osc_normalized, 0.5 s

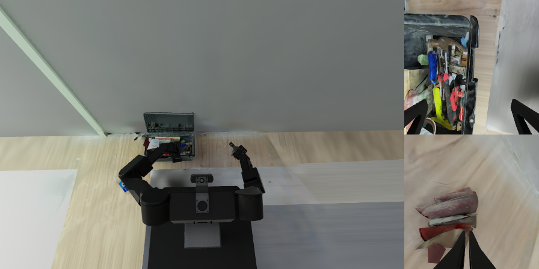R 519 -321 78, 53 -13 -84, 55 -70 46, 5. L 441 153 221, 19 -19 -96, -98 -10 -18, 99. Camera -141 19 1571, 48 -2 -88, -2 -100 2

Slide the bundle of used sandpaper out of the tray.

[0.069, 0.021, -0.237, -0.002, -0.107, 0.020, 0.92, 0.001, -0.002, 0.000, 0.004, -0.001, 0.004, -1.00]
